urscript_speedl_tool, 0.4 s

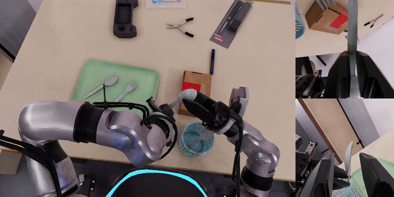R 94 416 175, -83 -25 50, 33 50 80, 33. L 50 458 163, 34 67 66, -60 -39 70, 10. Camera 669, 0 92 38, 100 0 0

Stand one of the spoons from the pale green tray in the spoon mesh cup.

speedl(in_tool([-0.001, -0.003, 0.004, 0.00, 0.00, -0.02]), a=5) # right
rq_move(255) # right
speedl(in_tool([0.000, 0.000, 0.000, 0.00, 0.00, 0.00]), a=5) # left
rq_move(255) # left
